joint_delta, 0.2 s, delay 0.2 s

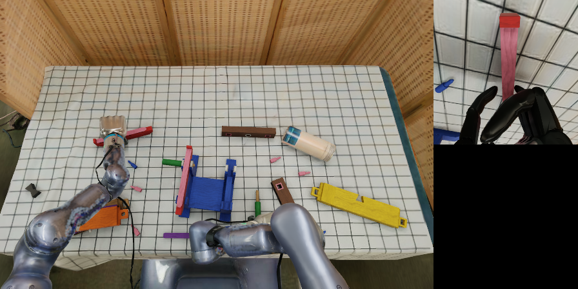R joints 84 -117 28 -72 62 104 -4, 293 -154 14, 55 31 -78, 17 -95 -26, 27, tips -22 99 109, -40 124 135, -40 85 90, -52 87 72, -66 87 59. L joints -66 -110 -14 -28 -9 34 66, 567 306 22, 8 -25 -97, 96 29 0, 28, tips 16 96 110, 39 120 136, 33 85 81, 45 87 64, 61 89 53. Camera 204 -32 850, 37 1 -93, 1 -100 -1

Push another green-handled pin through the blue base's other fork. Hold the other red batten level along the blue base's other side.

R500500500500500500500476t501501497i500495498 L496498500505496501507472t498502496i499493498
